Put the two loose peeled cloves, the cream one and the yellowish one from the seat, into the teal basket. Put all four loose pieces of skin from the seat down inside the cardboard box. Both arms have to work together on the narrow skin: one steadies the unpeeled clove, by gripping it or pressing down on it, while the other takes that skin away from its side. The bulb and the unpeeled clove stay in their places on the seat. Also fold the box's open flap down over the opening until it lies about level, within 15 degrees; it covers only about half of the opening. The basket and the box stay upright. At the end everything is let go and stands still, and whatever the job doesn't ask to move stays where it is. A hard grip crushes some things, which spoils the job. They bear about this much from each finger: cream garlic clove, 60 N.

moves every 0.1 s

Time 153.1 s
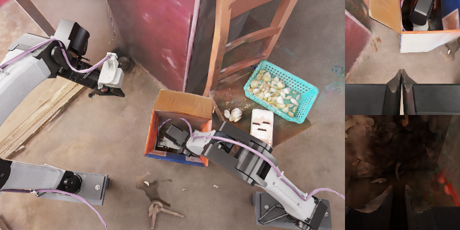C574 R518736281498599512518488598018 L460645307575565484479499402000

R493459511503497508500
R485454516505498513500
R484454517505499515500
R482459516505499515500
R482462514504499514500
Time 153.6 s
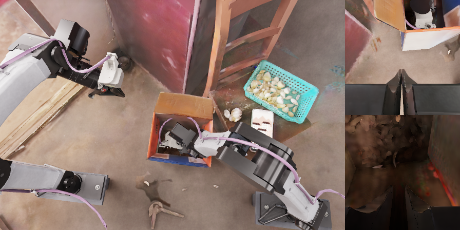C574 R518726281490598514516487598018 L460645307575565484479499402000

R476463513504498517500
R471462514505498520500
R466460514505498521500
R465459513504498521500
R466452513504498519500
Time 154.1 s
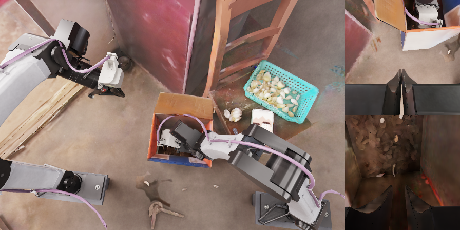C574 R510718282472595517515487598018 L460645307575565484479499402000

R469444512503498517500
R471437510502499515500
R474434508501500513500
R473433508500500512500
R472445511502501512500
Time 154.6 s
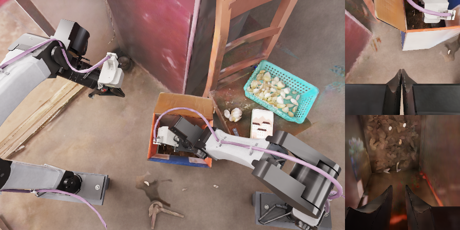C574 R508705281467593513514491599018 L460645307575565484479499402000

R469442513503501514500
R473438510501501512500
R472430509500501512500
R470436513503501514500
R471435511503501515500
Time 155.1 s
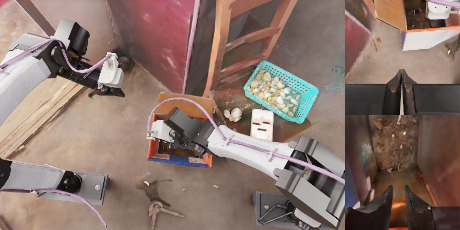C574 R503690282463592511515494599018 L460645307575565484479499402000

R477435506501501512500
R476429505500501512500
R474433508502501514500
R480432508504501514500
R489432506503501511500
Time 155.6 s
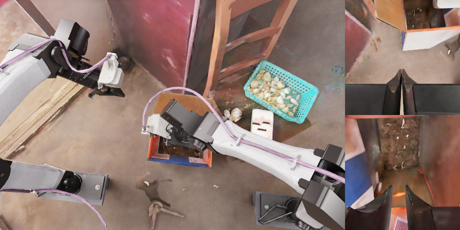C574 R501677280462592507516499599018 L460645307575565484479499402000

R493430506504501510500
R500431509506506513500
R511435509507512514500
R511447508506512512500
R525462507505517510495
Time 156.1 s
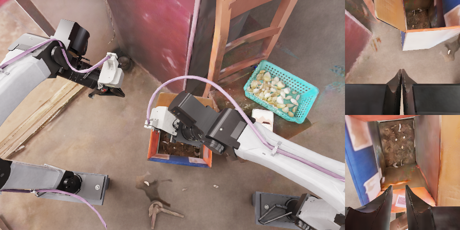C574 R504660280455588514523497597017 L460645307575565484479499402000

R534475506504520508495
R528479507503517506493
R528476509505519508494
R532479508506521509495
R528481507505517508495
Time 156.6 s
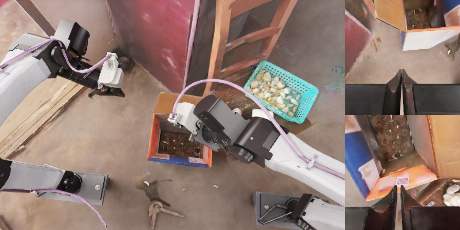C574 R518658280456587524543497590002 L460645307575565484479499402000

R529480510506519508495
R533484510506520509500
R527485508506517507500
R525484510506517507500 L512502510499499501500
R526486511506517508506 L523503519497498502500
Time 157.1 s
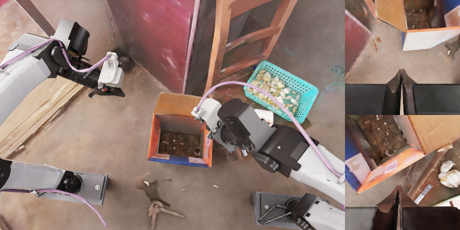C574 R529658281458584535560497580000 L461645308575565484480499402000

R529488511506518507500 L527504524497498503500
R527488511506517507500 L533507525495499504500
R525489512507517507500 L536508526495499505500
R527492513506517507500 L540510528495499505500
R520490511506514506500 L531509521496499505500
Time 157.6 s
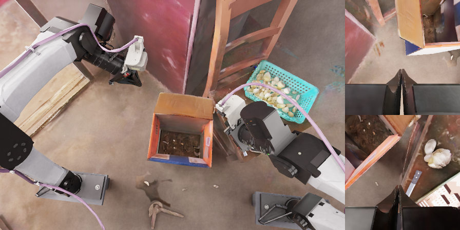C574 R540660283463582544573497568000 L472647317572567481480493402000

R519492513506514506500 L531512518496498504500
R520494515506515507500 L534514518496499504500
R525497516506517507500 L541518519495499504500
R518494512506513506500 L532517514496500503500
R517498514506514506500 L530521508495499504500
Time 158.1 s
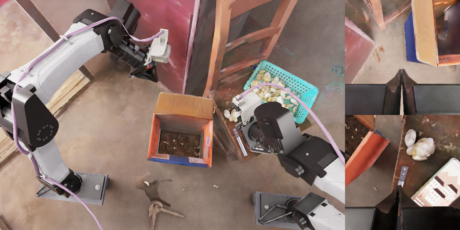C574 R548664287468579552584499554000 L485653323569568477482485403000

R516501517507515506500 L532521507496499503500
R519505517506516505500 L535523506495500503500
R514500512505512504500 L526519503496500503500
R510502511504509503500 L519517502497500502500
R506504512504507503500 L516513502
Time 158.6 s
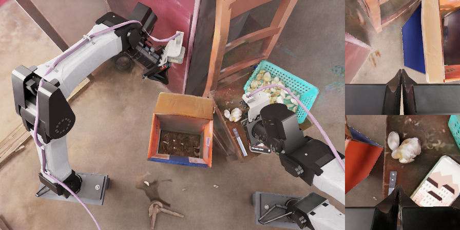C574 R553668290472576559590500543000 L493659324567569473483480404000

R506508512503506503500 L518513502
R506508510502505502500 L517514500
R505504509502504502500 L515514499
R504501509503504502500 L513515499
R503500509503503502500 L511516499498500502500
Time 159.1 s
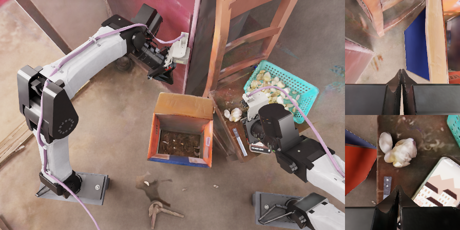C574 R554674292474576559591500540000 L497660324568568474482481403000

R503501508503503502500 L511517498498500503500
R504501508503503502500 L511517498498501503500
R503499508503503502500 L511515499
R503496507503503502500 L510512500
R502493507503502502500 L509509502
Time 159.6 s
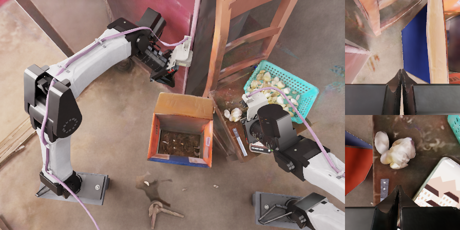C574 R555677293474576560592500540000 L498663323567569472483478404000

R502492507503502502500 L508507502
R501492507503502503500 L509507502
R501492507503502503500 L508507502
R500492506503501502500 L507506502
R499493504502501502500 L504504501
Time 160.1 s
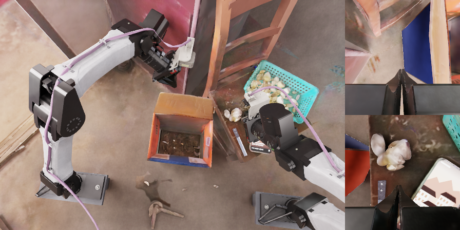C574 R556676294475576561593500538000 L500664323566569472482478404000

R498494503 L502501502
R498494503
R499494503
R499495502
R499497502
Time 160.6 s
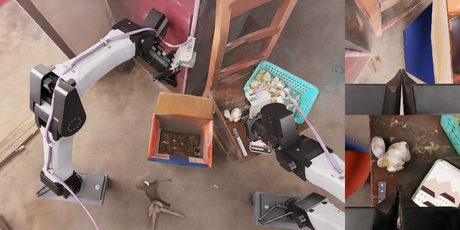C574 R556675294475574562593501537000 L500664324566570472482479404000

R499498501
R499498501
R499498501
R499499501
R499499501
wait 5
R498505501 L502500490500497499500
R498511502 L505501480500494499500
R498518500 L498498468497494502500
R500527496496500497500 L494485467497496502500
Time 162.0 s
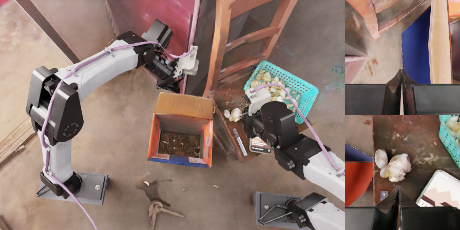C574 R554674298472570566593502537000 L502669319567569474485478404000

R502527493495500497500 L493471471502497500500
R503526492494500497500 L491466471505497499500
R503522493494500497500 L491469465508498499500
R502519495494500497500 L491473462510498498500
R501515498495500497500 L489481458511498499500
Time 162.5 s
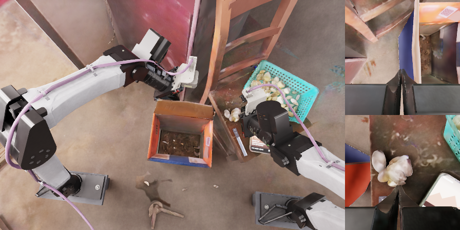C574 R553678299473572564593502537000 L502659307570569482485489402000

R499511501497500498500 L486487456510498500500
R498509504498500498500 L485496458508497501500
R498509505497500498500 L485503461506497502500
R499509502497500498500 L485513466503496502500
R501509500497500498500 L486519468501496503500
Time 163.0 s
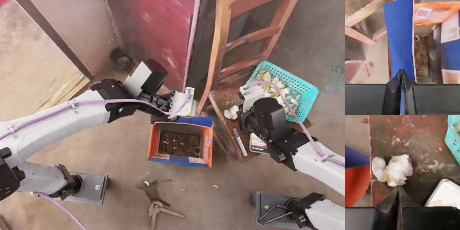C574 R552679301473572564593502537000 L501659291571569489484500401000

R504506492497499498500 L486525473500496503500
R506504487497499498500 L487527477499497502500
R506500479498500498500 L487524484499497502500
R507495474 L488520488499497502500
R504499468499502499500 L490511493
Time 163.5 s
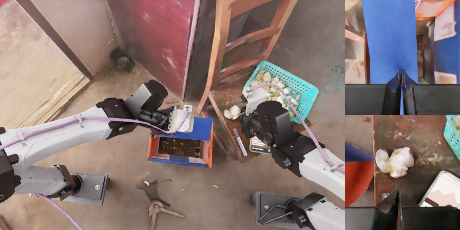C574 R553676298473572564593502537000 L500668285571570490485500401000

R502503466498503498500 L490507494
R499508466497504498524 L491504496
R498511468498504498524 L491504496
R502512477498504497515 L491497496
R507513485497504496500 L491491496
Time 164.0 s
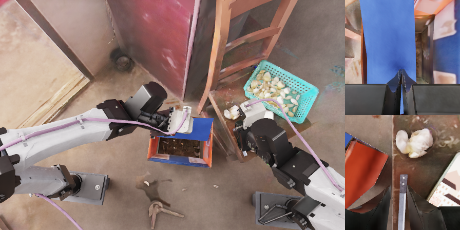C574 R549673288472570565593503537023 L498669284570571489487499401000

R510513491497504496500 L493474497
R509513491497503496500 L497459499
R508513491497502496500 L503452504504499496500
R508513491497501496500 L507446506505500494540
R507511493498501497500 L503451504504500496540
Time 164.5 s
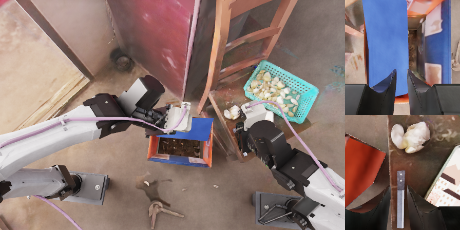C574 R550675287475571565594502534023 L496660283568573488487496401015

R504507495 L503456503503500497540
R502504497 L503461503503500496540
L503465503504500496540
L501469502503500497521
L501472501503500497505
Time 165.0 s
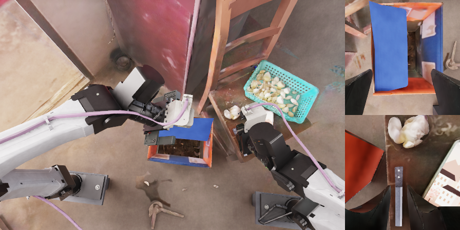C574 R551677285476572565594501533023 L497649283568573488487496401086

L501474502503500496500
L500476501503500496500
L500476501503500497500
L500476501503500497500
L500475502503500496500
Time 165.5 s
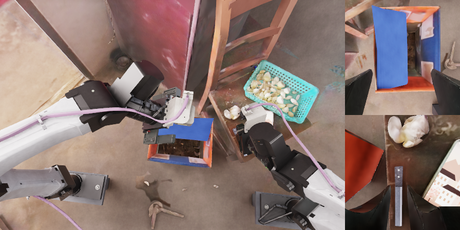C574 R551677285476573565594501533023 L497644283568573488487496401086

L500479501503500497500
L500482501503500497500
L500484501503500497500
L499486501503500497500
L499486501503500497500
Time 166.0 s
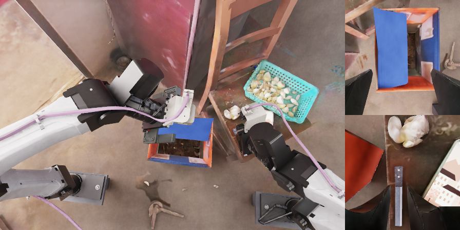C574 R551677285476573565594501533023 L497643283568572489487497401086

L499486501503500497500
L499488501503500497500
L500492501
L500498501
hold
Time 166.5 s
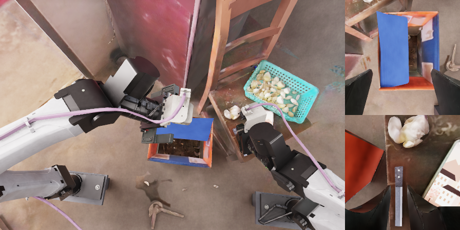C574 R551677285476572565594501533023 L497639283570571490487499401086

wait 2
R499504502
R499509504
R500513503
R502516501497499498500
R502514501497499498500
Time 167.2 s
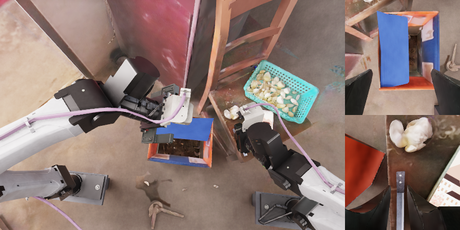C574 R550679287475571566594502534023 L497639284570571491487500401086

R501512501
R502511501
R502510501
R503508500499500498495
R504506500499500498495
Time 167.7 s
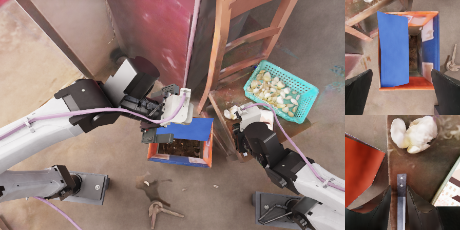C574 R549681287475572565594502534022 L497639284570571491487500401086

R504504500499500498492
R504504500499500498492
R503504500499500498493
R504504500499500498494
R503504500499500498495
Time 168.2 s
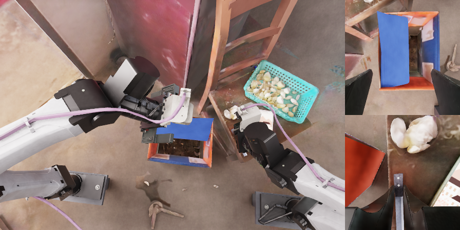C574 R549682287475572565594502534013 L497639284570571491487500401086

R503504500499500499495
R503503500499500499506
R503503499
R502502501
R501500503
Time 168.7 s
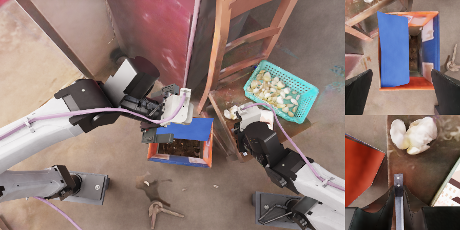C574 R549682288475571565594502535013 L497639284570571491487500401086

R499500507
R498499509
R497499508
R496499507
R495500508
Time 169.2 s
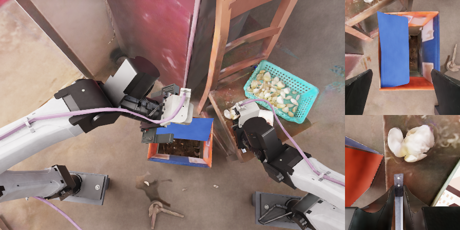C574 R549682291476572565594500534013 L497639284570571491487500401086

R494500508
R495501507
R495501505
R496501503
R496501501
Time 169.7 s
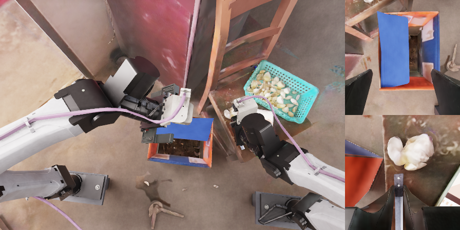C574 R548682293477572566594500534013 L497639284570571491487500401086

R497501501
R497501501
R497501500
R497501500
R497501500
R497501500
R497501500
R497501500
R497501500
R497501500
R497501500
R499499499498499501514
R502497498498499501514
R501497498499499501510
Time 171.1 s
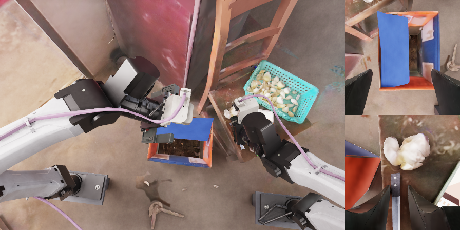C574 R549682293477572565594500533026 L497639284570571491487500401086

R498497498
R496493500
R495488501501499502500
R495480502
R495474502502499502500
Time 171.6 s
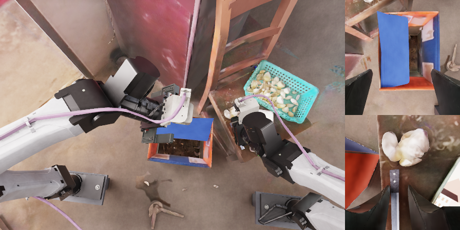C574 R551682292479575563594499533026 L497639284570571491487500401086

R504457501502499503500
R512439503504500504500
R522429509503505506500
R527431513501510506500
R529446511498512505500
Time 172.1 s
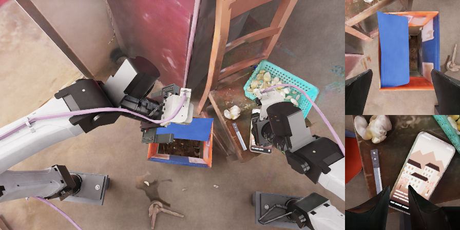C574 R565668288489583555597497523026 L497639284570571491487500401086

R527456510498510505500
R522462509499508505500
R511467510503505505500
R508471511504503504540
R509474509503503503540
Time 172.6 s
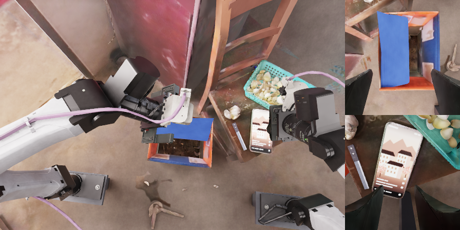C574 R576661287496588547599499511055 L497639284570571491487500401086

R511475509503504503540
R508477509503503503522
R505479509503502503513
R503480509503501502500
R503481509504501502500
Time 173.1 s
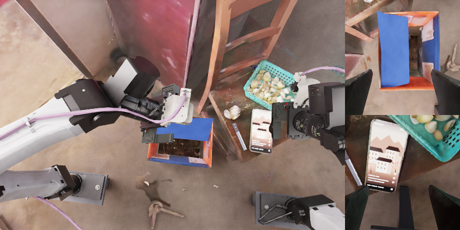C574 R581659287499590544600499505086 L497639284570571491487500401086

R503481509504501502500
R503481509504502502500
R502482509504501502500
R499483509505500503500
R497483509505500503500
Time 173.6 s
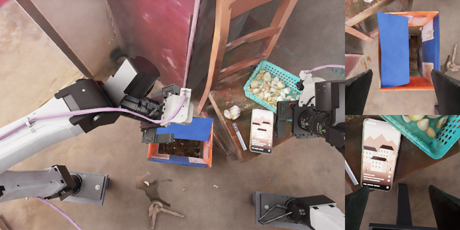C574 R584658287501591542600498502086 L497639284570571491487500401086

R496484509505499503500
R495484510506499502500
R495484509506499502500
R495484509506500502500
R496486507505500502500
